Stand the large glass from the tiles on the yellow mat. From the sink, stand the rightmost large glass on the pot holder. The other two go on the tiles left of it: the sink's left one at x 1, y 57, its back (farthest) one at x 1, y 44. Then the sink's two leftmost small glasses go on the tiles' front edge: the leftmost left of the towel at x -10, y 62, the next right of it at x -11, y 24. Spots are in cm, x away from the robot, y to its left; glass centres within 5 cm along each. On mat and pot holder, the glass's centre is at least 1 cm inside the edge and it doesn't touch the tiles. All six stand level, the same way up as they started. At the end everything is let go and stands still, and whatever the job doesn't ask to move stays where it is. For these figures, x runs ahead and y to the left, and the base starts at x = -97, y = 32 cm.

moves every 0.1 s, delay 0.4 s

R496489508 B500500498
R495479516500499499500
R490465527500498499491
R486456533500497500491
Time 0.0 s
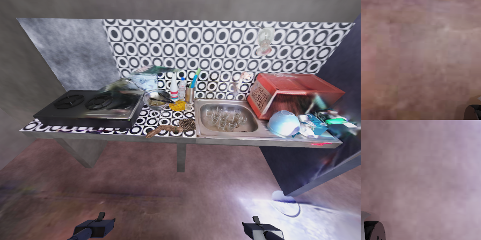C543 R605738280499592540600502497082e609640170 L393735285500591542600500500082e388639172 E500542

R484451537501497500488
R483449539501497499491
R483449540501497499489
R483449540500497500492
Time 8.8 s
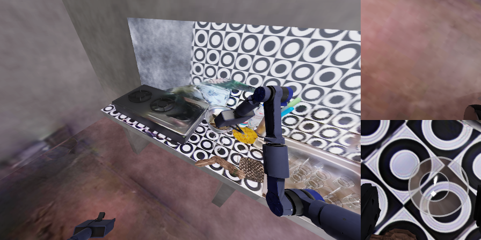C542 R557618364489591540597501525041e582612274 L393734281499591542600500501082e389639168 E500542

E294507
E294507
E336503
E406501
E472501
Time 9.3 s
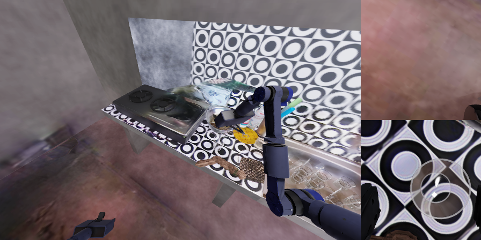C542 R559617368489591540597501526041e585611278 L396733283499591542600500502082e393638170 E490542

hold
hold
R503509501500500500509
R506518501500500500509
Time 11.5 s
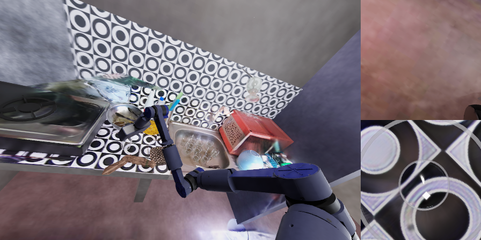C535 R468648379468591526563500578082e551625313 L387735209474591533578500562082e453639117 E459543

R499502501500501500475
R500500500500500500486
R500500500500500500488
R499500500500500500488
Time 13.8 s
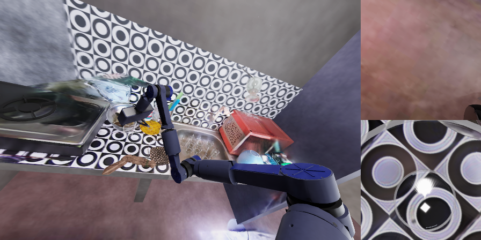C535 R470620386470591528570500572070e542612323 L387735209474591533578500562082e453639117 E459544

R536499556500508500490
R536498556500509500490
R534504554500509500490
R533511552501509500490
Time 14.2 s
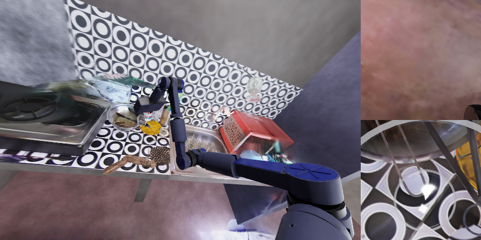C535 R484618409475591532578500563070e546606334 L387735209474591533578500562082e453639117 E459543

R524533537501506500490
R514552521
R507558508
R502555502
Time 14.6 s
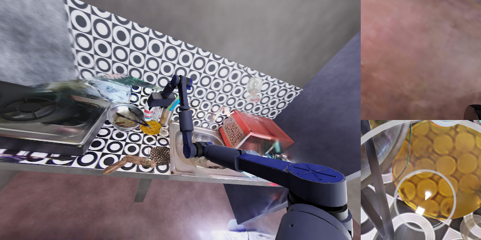C535 R498621431479591535585500552070e552602342 L387735209474591533578500562082e453639117 E459543

R500541500
R500528500
R500519500
R500515500
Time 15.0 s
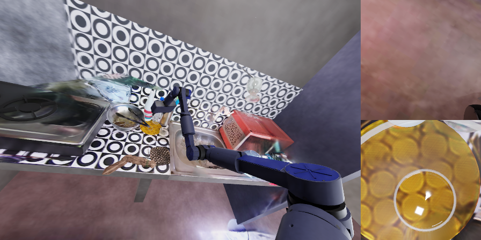C535 R502642438480591536587499550070e557606341 L387735209474591533578500562082e453639117 E459543

R500508500
R500502500
hold
hold
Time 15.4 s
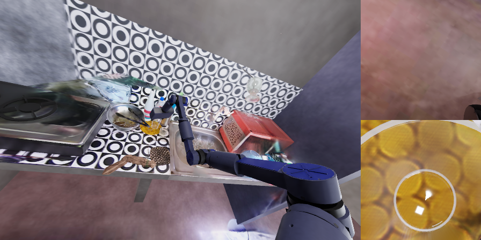C535 R502651438480591536587499550070e558610339 L387735209474591533578500562082e453639117 E459543

R500500500500500500514
R500500500500500500511
R500500500500500500506
hold
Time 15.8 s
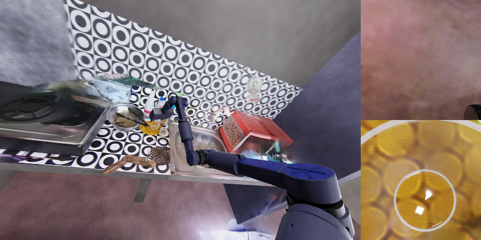C535 R502652438480591536587499550070e558610339 L387735209474591533578500562082e453639117 E459543

hold
hold
R503488495
R506477491
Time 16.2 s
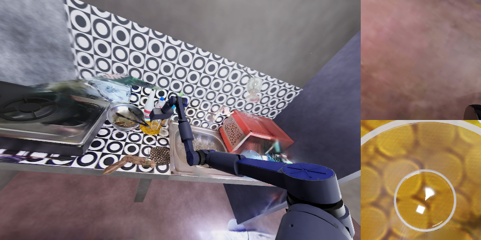C535 R502652438480591536587499550081e558611339 L387735209474591533578500562082e453639117 E459543

R508464486
R510456482
R520454478500502498500
R529454474501504496500
R542464473503507492500
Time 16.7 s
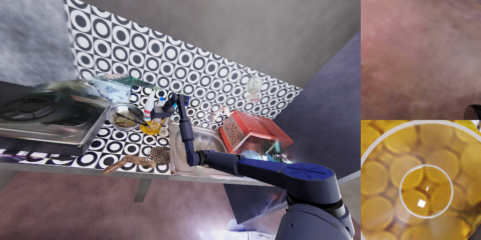C535 R504643434480591536586499551081e559611339 L387735209474591533578500562082e453639117 E459544

R551474474504510488500
R556478479504511487500
R558478484503511488500
R560478489503510489500
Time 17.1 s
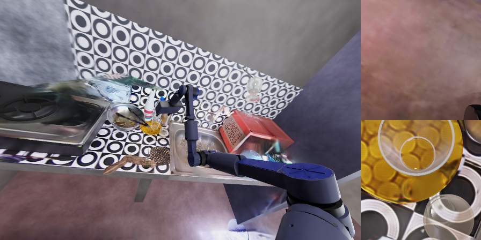C535 R516624424487591539589494545081e562612339 L387735209474591533578500562082e453639117 E459544

R561478492504510489500
R557480494503509490500
R551482495503508490500
R538487497502507493500e510500502
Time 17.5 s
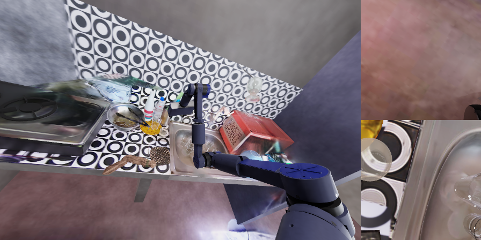C535 R540615417509589544592476530081e572614342 L387735209474591533578500562082e453639117 E459543

R527491498502505495500e501502499
R512496498501502498500
R503499499
hold
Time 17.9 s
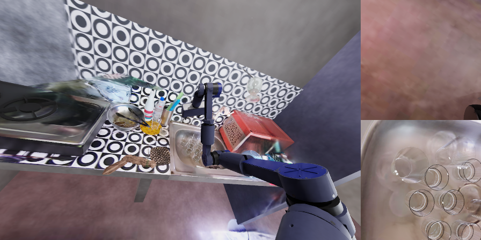C535 R562607416527585546591461518081e581614345 L387735209474591533578500562082e453639117 E459543

hold
hold
R506512499500503502500
R512524498500505504500
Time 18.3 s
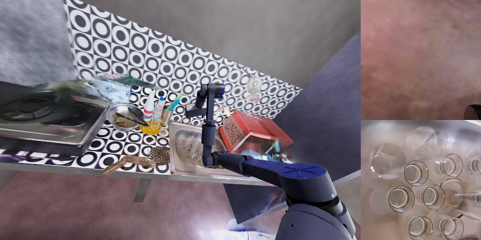C535 R564607415529584546590460516081e582616343 L387735209474591533578500562082e453639117 E459543

R520540497501508506500
R526551496501510507500e503535464
R532556495500511508500e503535459
R535556494501511509500
R543549494501512509500
R549543493501512510500
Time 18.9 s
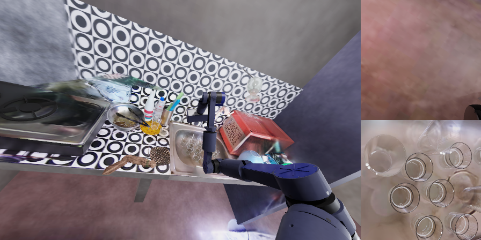C535 R572622414527586544594467505081e585624335 L387735209474591533578500562082e453639117 E459543

R556532492501513510500
R561525491501513509500
R562520492502512509500
R563519492501511509500
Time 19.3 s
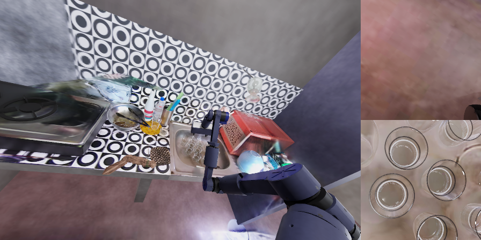C535 R590642413522589540597481488081e589635321 L387735209474591533578500562082e453639117 E459543

R554523497501510507500
R545528502501509506500e525504490
R526527505500504504500e525503491
R512522507
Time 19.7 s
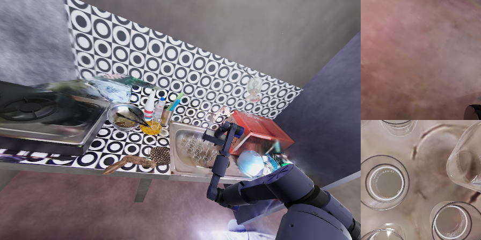C535 R615652410517591538595495470081e596640314 L387735209474591533578500562082e453639117 E459543

R504512505
R501503502e506501497
Re505500498
hold
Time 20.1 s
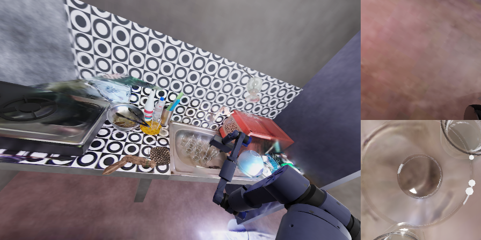C535 R629663411514592537593501463081e603641311 L387735209474591533579500562082e453639117 E459543

hold
hold
R496505502
R493511504
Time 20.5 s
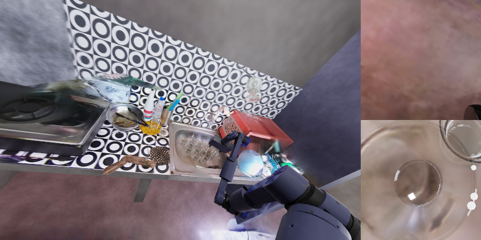C535 R628663412514592537593501463081e604641311 L387735209474591533578500562082e453639117 E459543

R496515506
R501517507e515501494
R503516507e519500494
R504515506
R502509503501500499476
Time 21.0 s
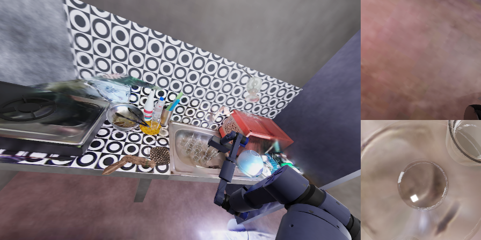C535 R627667414514592538593500464081e605641310 L387735209474591533578500562082e453639117 E459543

R501502501501500499476
R500500500500500500487
R500500500500500500488
R500500500500500500488
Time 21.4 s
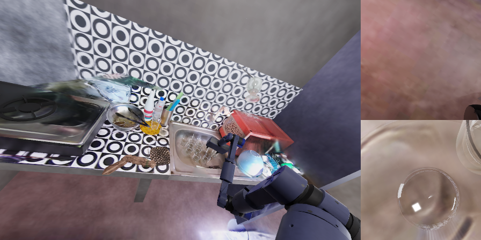C535 R628673416515591538593500463070e608641309 L387735209474591533578500562082e453639117 E459543

hold
R500489500
R500478500
R501466500e518492512
R501457501e522489517
R501461501
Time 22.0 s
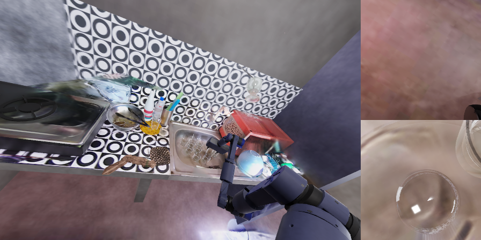C535 R627672415515591538593500464070e610641310 L387735209474591533578500562082e453639117 E459543

R500468500
R500482500
R501495501e506497502
R500500500e505499500
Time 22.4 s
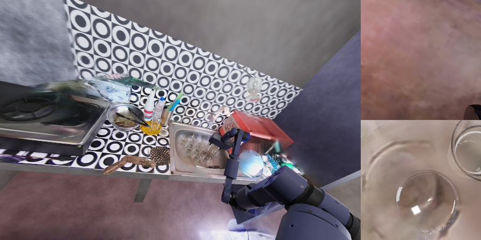C535 R628657415515591537593500464070e614638314 L387735209474591533578500562082e453639117 E459543

hold
hold
hold
R496488499500495500490
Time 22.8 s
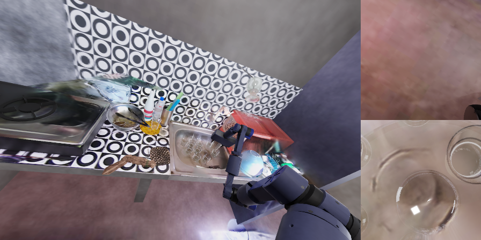C535 R628652416515591538593500463070e616636317 L387735209474591533578500562082e453639117 E459543

R492476497500490500490
R470478490500487500490
R449484483500486500490
R439493479500485500490e497505492
R437498478500485500490e496506490
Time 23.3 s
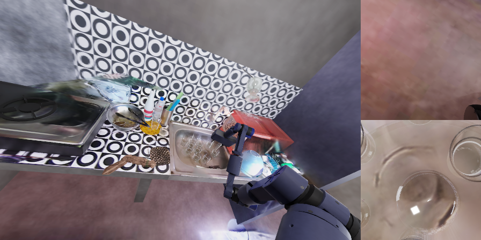C535 R626648415512591539596500471070e616636318 L387735209474591533578500562082e453639117 E459543

R438501478500484500490
R437501478500484500490
R437500478500484500490
R437499478500484500490
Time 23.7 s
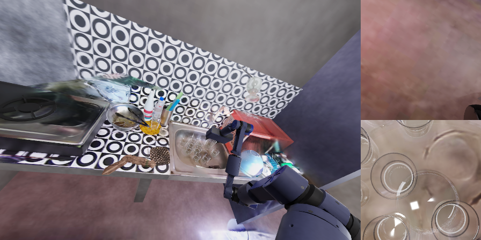C535 R603643407504591541600500491070e615637317 L387735209474591533578500562082e453639117 E459544

R436499478500484500490
R436500478500484501490
R437500477500484501490
R437500478500484500490
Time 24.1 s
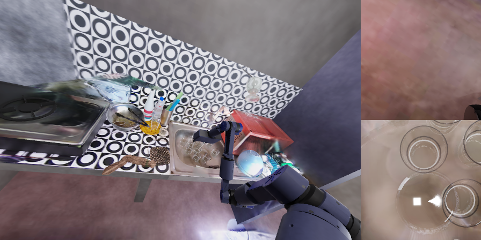C535 R576643397494591541599500515070e609639314 L387735209474591533578500562082e453639117 E459544

R436500478500486500490
R437500478500487500490
R443503480500486500490e482497504
R449507482500485500490e487497502
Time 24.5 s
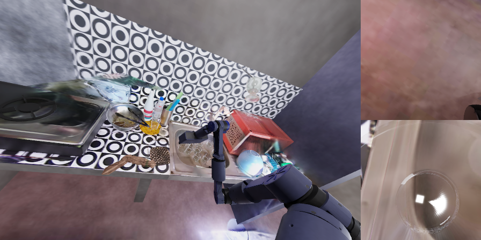C535 R549643387484591537593500538070e601639314 L387735209474591533578500562082e453639117 E459544

R471515490500491500490
R490521497
R499520500
R500517499
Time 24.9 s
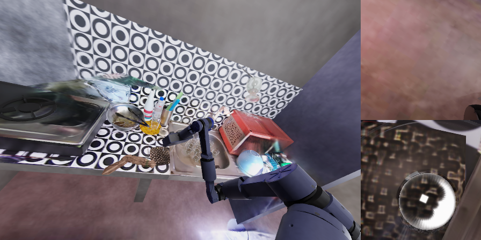C535 R526645378478592533583500556070e593638314 L387735209474591533578500562082e453639117 E459544

R500509499
R500502500
hold
hold
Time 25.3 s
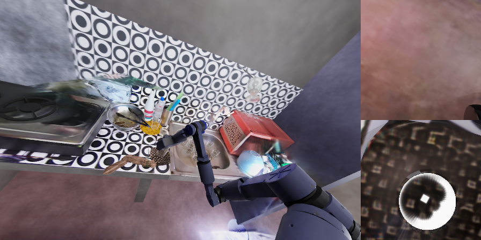C535 R523652378476591533582500558070e594639312 L387735209474591533578500562082e453639117 E459544

R500501500500500500514
R500501500500500500513
R500500500500500500508
hold
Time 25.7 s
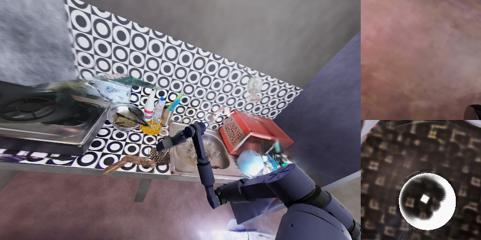C535 R523653378477592533582500558070e594640311 L387735209474591533578500562082e453639117 E459544

hold
hold
R503488495
R506476491
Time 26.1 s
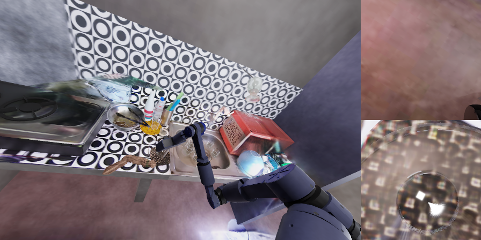C535 R523653378476591533582500558082e594640312 L387735209474591533578500562082e453639117 E459544

R512466492
R518460493
R532475515501502500500
R543492536
R547502543500503500500
R546506544500504500500
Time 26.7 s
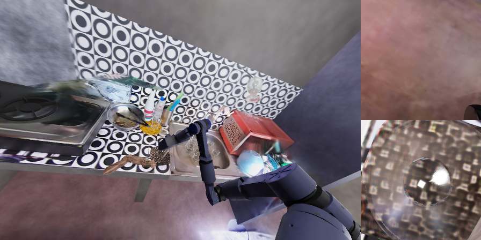C535 R527641374476592532581500558082e595638315 L387735209474591533578500562082e453639117 E459544

R545510544500504500500
R545512543500503500500e530492508
R545514543500503500500e528491508
R545516543500503500500
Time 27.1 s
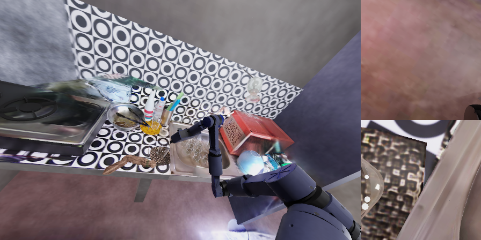C535 R545639391477591534583500555082e603635321 L387735209474591533578500562082e453639117 E459544

R539521541499503500500
R533525540500503500500
R520529532
R508533524
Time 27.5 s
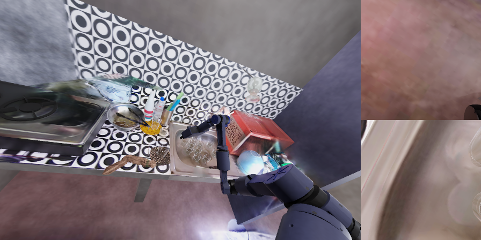C535 R563645409479591535585500552082e613632324 L387735209474591533578500562082e453639117 E459544

R501528516
R497522510
R497512504
R499503500
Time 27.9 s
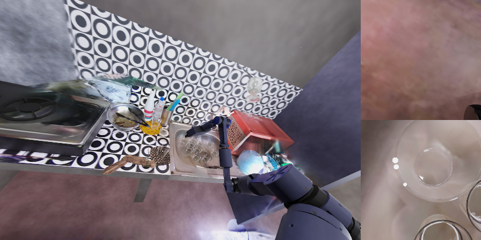C535 R573657424479591536587500550082e616631325 L387735209474591533578500562082e453639117 E459543

R500500500
hold
hold
R498506504
